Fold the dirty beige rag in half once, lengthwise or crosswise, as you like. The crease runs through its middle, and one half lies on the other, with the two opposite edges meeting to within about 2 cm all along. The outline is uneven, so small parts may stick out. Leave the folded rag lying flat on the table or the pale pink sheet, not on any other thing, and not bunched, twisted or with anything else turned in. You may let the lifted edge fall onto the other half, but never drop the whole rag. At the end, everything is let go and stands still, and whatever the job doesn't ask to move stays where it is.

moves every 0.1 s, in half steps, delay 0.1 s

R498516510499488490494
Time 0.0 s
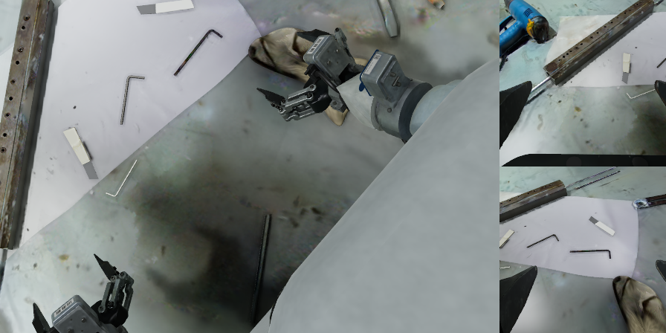C581 R508745327433559545557501582102e633668255 L437743250446558561576502565101e534668138

R498530521496476481494
R499538540498466474487
R497546544498460469490
R495554551498456466483
R494558552497452465488
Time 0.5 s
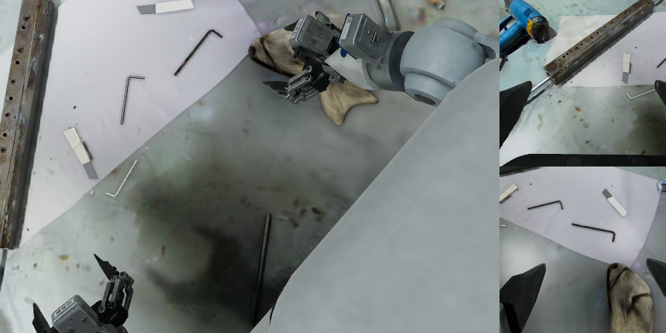C581 R508757333439577521527495596085e631671283 L437743250446558561576502565101e534668138

R497564552496450460481e452492701
R498564557496450460487e429482697
R498564557497450462482
R501566557499450460487
R499562552497454462483
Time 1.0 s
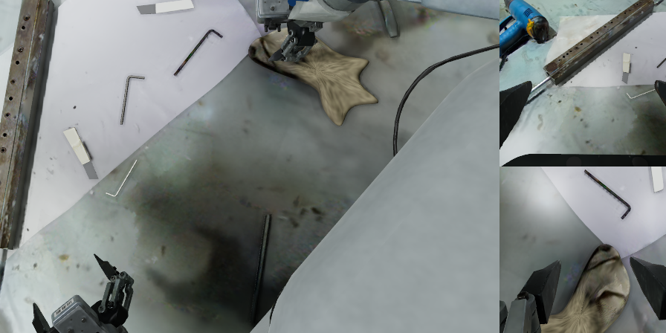C581 R508773344467594494478499597058e615671324 L437743250446558561576502565101e534668138

R499556552497460465489
R497546544495466472488
R497540535497472476492
R501524524501486486495
R500508508
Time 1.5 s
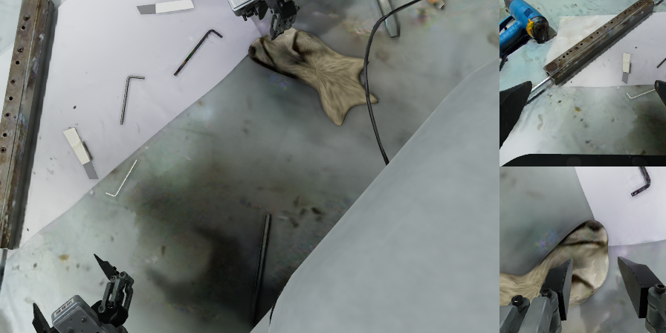C581 R508783353492599486453509588042e593672340 L437743250446557561576502565101e534668138

R504502502
hold
hold
R500524506
R500544508
R500536506
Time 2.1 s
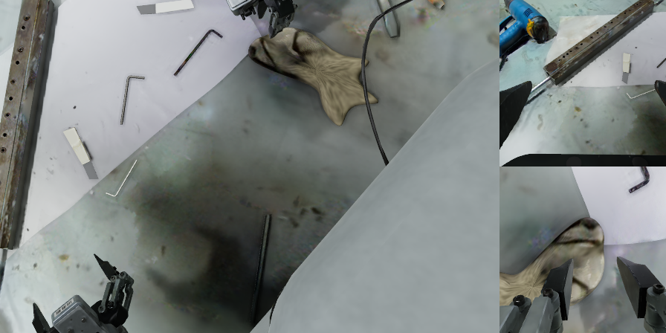C581 R508788354493599486452509587041e590673340 L437743250446557561576502565101e534668138

R501528507500498500500
R497528508
R498530504
R498524504
R500514506
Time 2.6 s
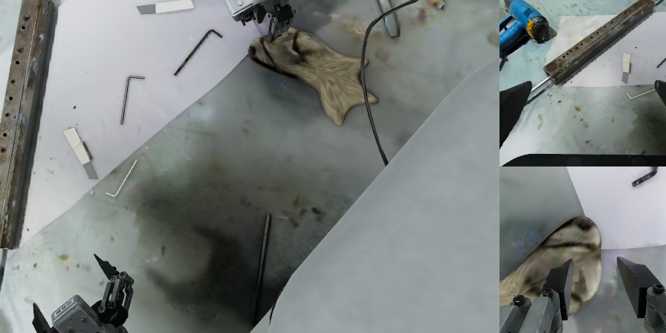C581 R508795355493599485451509587041e586676338 L437743250446557561576502565101e534668138

R500512503
R497514500
R496516498
R497512500
R499510501
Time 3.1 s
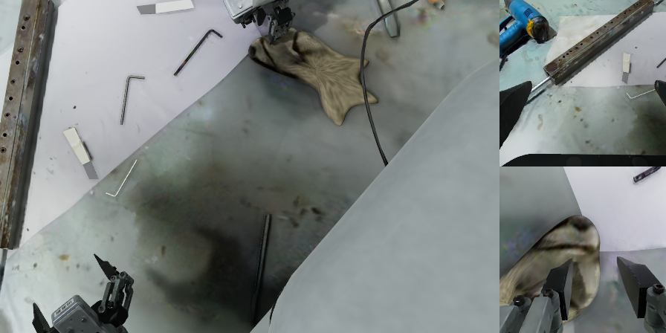C581 R508798355493599485451509587041e584678337 L437743250446557561576502565101e534668138

R499510501
R499506499500500500460
R497502500500500500460e499508493
R497502500500500500472e499508493
R497502497499500501492
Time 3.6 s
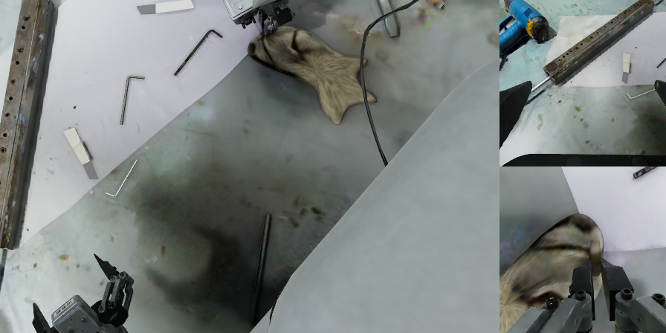C581 R508799356493599486451509587009e583679337 L437743250446557561576502565101e534668138

R499500499499500501492
R499500499500500500492
hold
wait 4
R497478503501500510492
R496458507502502520492
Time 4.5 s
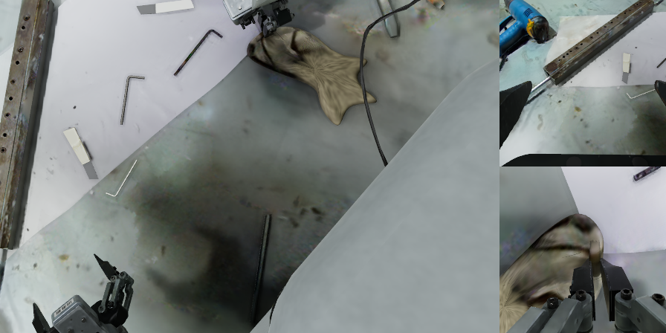C581 R507798355490598485451508587009e588677336 L437743250446557561576502565101e534668138

R508438503503498530492
R516428491504494534492
R532424476506490536492
R537424466506486538492
R548434458504482534492
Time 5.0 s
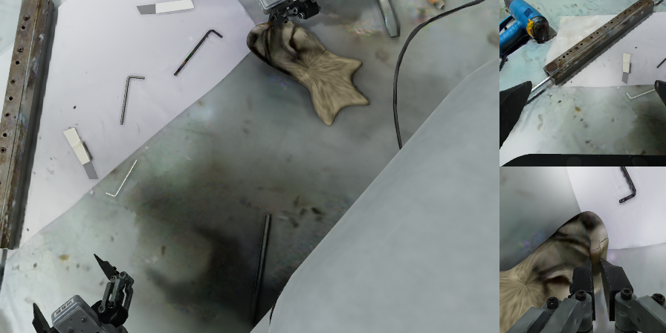C581 R512781353461591488447488584009e610665334 L437743250446557561576502565101e534668138

R555444454506480530492
R563458447506478527492
R569470442506476524492
R574486442509474519492
R574496442512474516492
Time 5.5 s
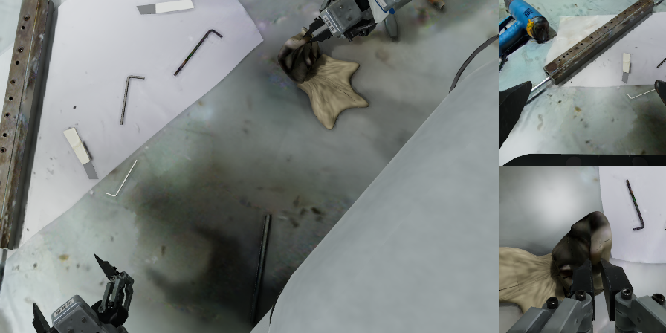C581 R525771343443581485437470572009e627647333 L437743250446557561576502565101e534668138

R574512442514474515492
R576524441517474512492e519480485
R573540446521478511492e521502475
R564548451525482512492
R554556458525486512492
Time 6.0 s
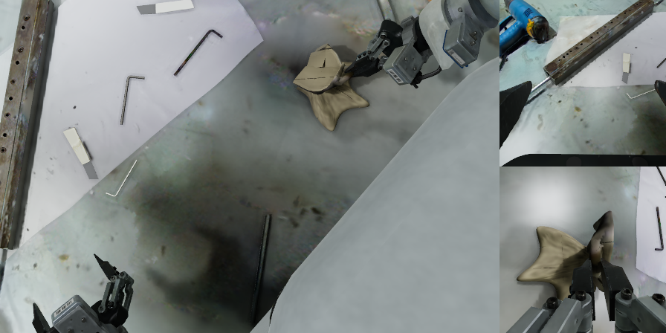C581 R543777328435574486429446545009e633641329 L437743250446557561576502565101e534668138

R549560465525488509492
R536556477522494506492
R527550485520496506492
R517536492515498505492
R514528498510500502492
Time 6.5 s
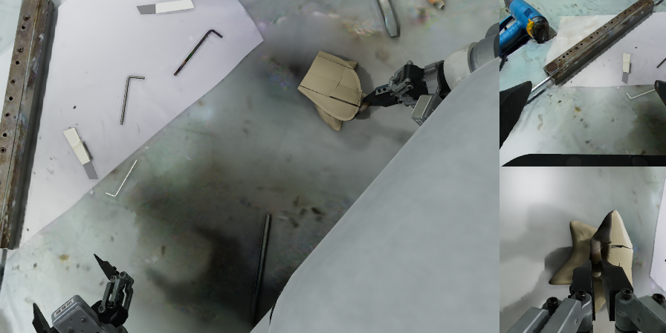C581 R550788322430571494431434529009e635649321 L437743250446557561576502565101e534668138

R507514502
R504506502
hold
hold
hold
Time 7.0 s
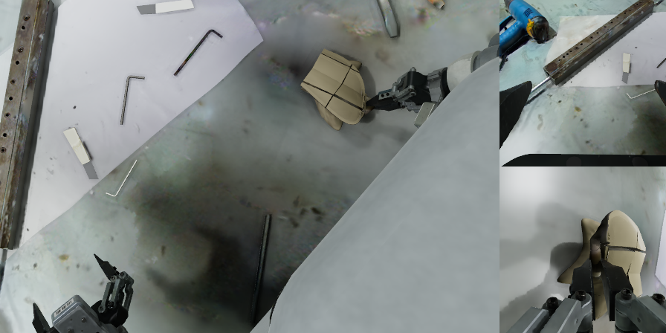C581 R551791322430571496431433527009e635652319 L437743250446557561576502565101e534668138

R501500501501500501523
R501500501500500500523
R504500499500500500518
R503496500500500500505
R513484499
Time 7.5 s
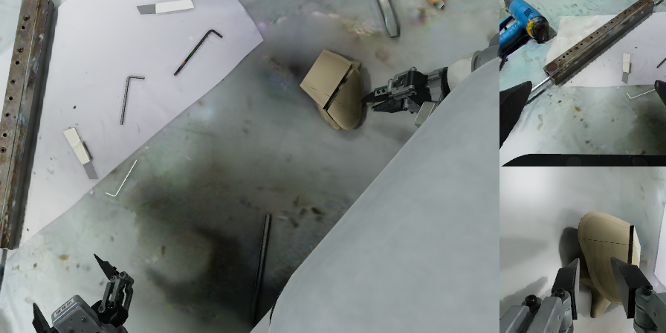C581 R551791322429571497431433527030e635651319 L437743250446557561576502565101e534668138

R521472502
R524442505
R524416508
R519400509
R517394509
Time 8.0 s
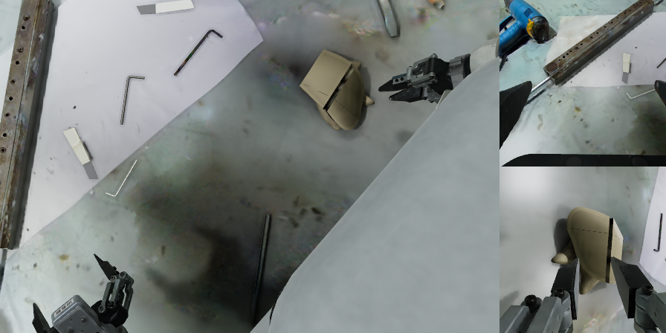C581 R558775325430571498431433528030e635636327 L437743250446557561576502565101e534668138

R508436500
R502482490
R500500492
hold
hold
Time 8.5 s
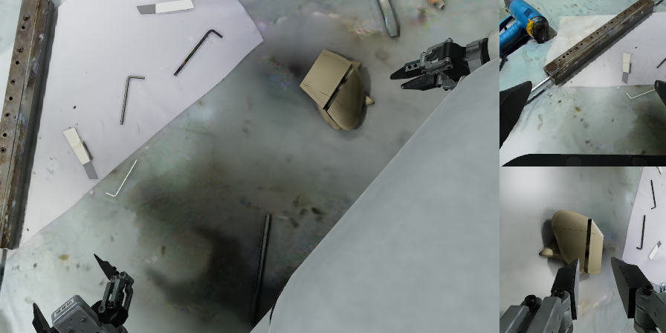C581 R559767326430571497431433527030e632624335 L437743250446557561576502565101e534668138

hold
hold
hold
hold
hold
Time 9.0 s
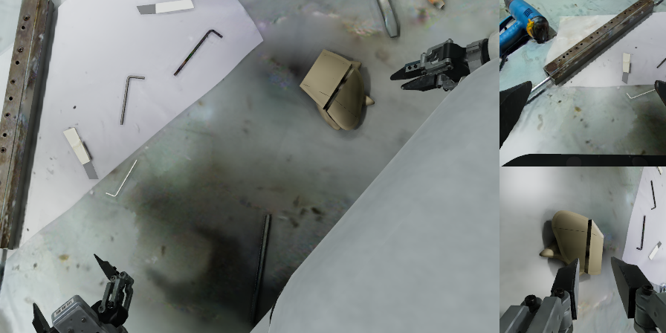C581 R559767325430571497431433527030e632625335 L437743250446557561576502565101e534668138

hold
hold
hold
hold
hold
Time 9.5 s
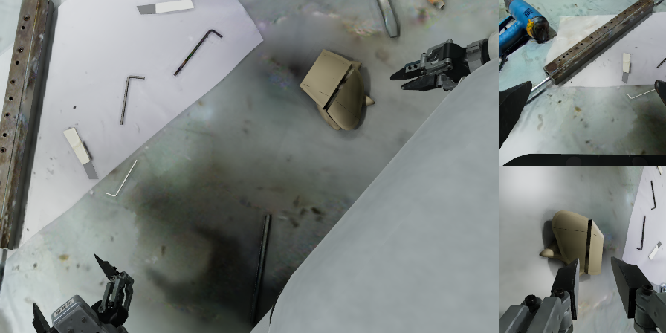C581 R559767325430571497431433527030e632625335 L437743250446557561576502565101e534668138

done
